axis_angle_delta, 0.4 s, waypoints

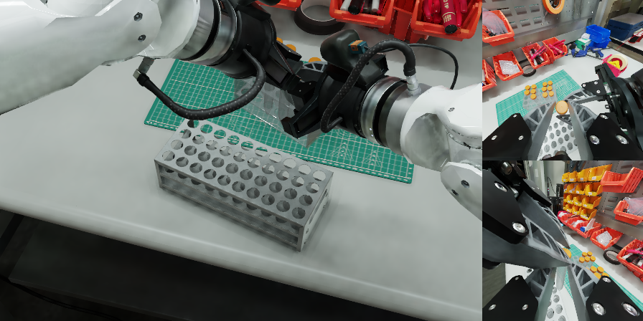R 530 52 238, 57 72 -40, 80 -60 6, 15. L 528 56 270, 56 -46 -69, -64 -77 -1, 20. Camera 13 0 765, 58 13 -80, 21 -98 0

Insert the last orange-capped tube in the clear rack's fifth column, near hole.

right position: 0.0 0.0 0.0; rotation: 0.04 -0.82 -0.57 0.1; gripper: 0.3
left position: 0.0 0.0 0.0; rotation: -0.11 0.96 0.26 0.2; gripper: 1.4
